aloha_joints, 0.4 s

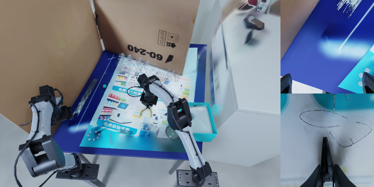R joints 33 146 131 -76 0 47, 412 -45 16, -1 -1 -100, -24 -97 1, 15. L joints 24 76 63 -68 0 0, 225 413 135, 14 7 -99, 41 -91 0, 84. Camera -154 -13 972, 57 2 -82, 6 -100 1
[0.427, 1.334, 1.097, -1.180, -0.001, 0.005, 0.85, 0.575, 2.550, 2.294, -1.321, -0.001, 0.818, 0.15]

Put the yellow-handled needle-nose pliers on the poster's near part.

[0.427, 1.334, 1.097, -1.180, -0.001, 0.005, 0.86, 0.574, 2.558, 2.418, -1.439, -0.001, 0.818, 0.09]
